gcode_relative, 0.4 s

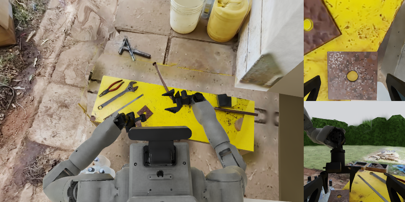R 483 -53 179, -17 95 25, 98 18 1, 88. L 386 130 35, 11 -33 -94, -97 -25 -3, 89. Camera -1 21 1383, 38 0 -93, -1 -100 -1

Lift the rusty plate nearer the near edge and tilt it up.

T1 G91 G1 X-0.4 Y0.0 Z0.2 A-0.2 B0.0 C0.0 S88.3
T2 G91 G1 X-1.4 Y-6.3 Z2.0 A-0.5 B-0.1 C0.0 S90.0
